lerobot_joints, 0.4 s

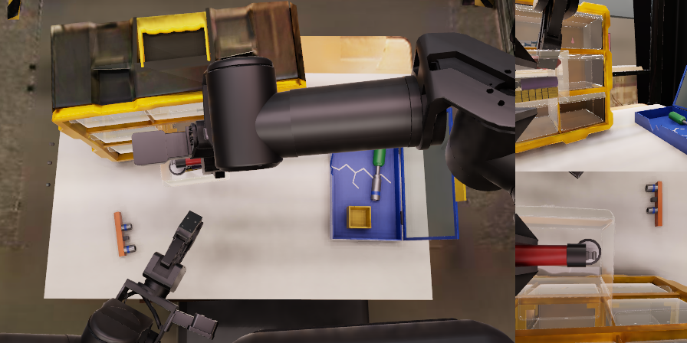R joints -74 0 99 -89 -55 68 9, 338 130 190, 6 20 -98, 99 12 9, 20. L joints -21 59 -110 -112 -29 49 59, 223 165 159, 88 -46 -15, -13 7 -99, 38. Camera 164 49 975, 18 0 -98, -1 -100 0
{"right_j1.pos": -74.2, "right_j2.pos": -0.3, "right_j3.pos": 99.5, "right_j4.pos": -89.3, "right_j5.pos": -55.3, "right_j6.pos": 68.0, "right_j7.pos": 9.1, "right_grip.pos": 19, "left_j1.pos": -21.4, "left_j2.pos": 58.5, "left_j3.pos": -109.9, "left_j4.pos": -111.9, "left_j5.pos": -28.8, "left_j6.pos": 49.4, "left_j7.pos": 59.1, "left_grip.pos": 36}

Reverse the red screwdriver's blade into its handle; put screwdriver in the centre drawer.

{"right_j1.pos": -73.7, "right_j2.pos": -0.3, "right_j3.pos": 98.8, "right_j4.pos": -89.4, "right_j5.pos": -54.7, "right_j6.pos": 68.0, "right_j7.pos": 9.6, "right_grip.pos": 0, "left_j1.pos": -21.4, "left_j2.pos": 58.5, "left_j3.pos": -109.9, "left_j4.pos": -111.9, "left_j5.pos": -28.8, "left_j6.pos": 49.4, "left_j7.pos": 59.1, "left_grip.pos": 36}
